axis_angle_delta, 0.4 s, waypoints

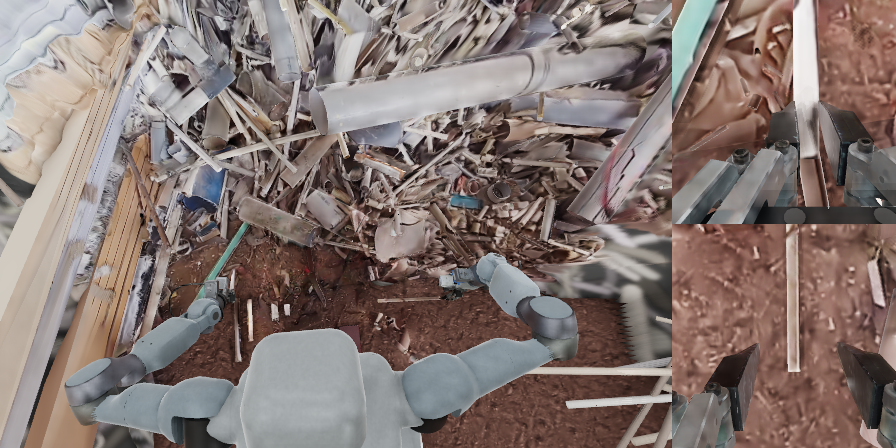R 338 -461 115, 1 34 -94, 100 -3 0, 50. L 417 361 98, 47 -3 -88, -9 -100 -2, 15. Camera 33 -49 1522, 41 -2 -91, -8 -100 -1

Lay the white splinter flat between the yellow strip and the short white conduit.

right position: 0.0 0.0 0.0; rotation: -0.66 -0.31 -0.69 0.1; gripper: 5.0
left position: -10.7 -9.6 -2.1; rotation: -0.15 0.33 0.93 6.8; gripper: 0.9
